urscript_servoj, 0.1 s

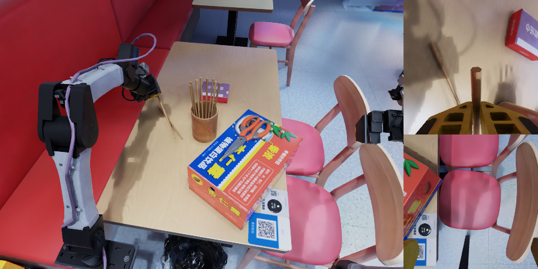R joints -12 77 97 -83 -5 -12, 275 -353 319, 47 0 -88, 2 -100 1, 94. L joints 2 120 100 -35 17 -29, 536 280 146, 56 -28 -78, 27 -83 49, 6. Camera -122 -4 725, 64 11 -76, 16 -99 0
servoj([-0.2117, 1.3387, 1.6985, -1.4457, -0.0950, -0.2097]) # right
rq_move(0) # right
servoj([0.0378, 2.0892, 1.7428, -0.6117, 0.3042, -0.4997]) # left
rq_move(239) # left

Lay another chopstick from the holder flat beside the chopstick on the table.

servoj([0.1220, 2.4177, 2.1027, -0.9476, 0.4364, -0.6294]) # left
rq_move(255) # left
